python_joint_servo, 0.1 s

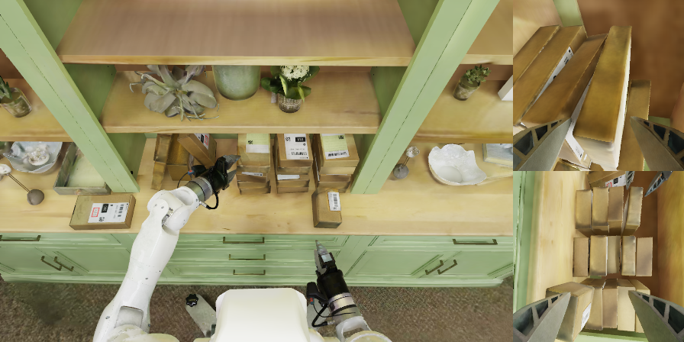R joints 27 60 -90 -132 -73 6 -15, 335 -185 117, 96 25 -15, 14 4 99, 57. L joints 69 -59 -73 -100 -132 17 40, 600 73 189, 74 -58 -35, 28 -22 94, 56. Camera -3 3 1085, 54 0 -84, -1 -100 -1
right.servo_j([0.466, 1.046, -1.567, -2.300, -1.269, 0.106, -0.260])
right.gripper.move(0.057)
left.servo_j([1.211, -1.029, -1.271, -1.749, -2.310, 0.292, 0.704])
left.gripper.move(0.056)

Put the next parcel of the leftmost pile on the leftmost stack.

left.servo_j([1.275, -0.984, -1.311, -1.805, -2.334, 0.293, 0.704])
left.gripper.move(0.057)
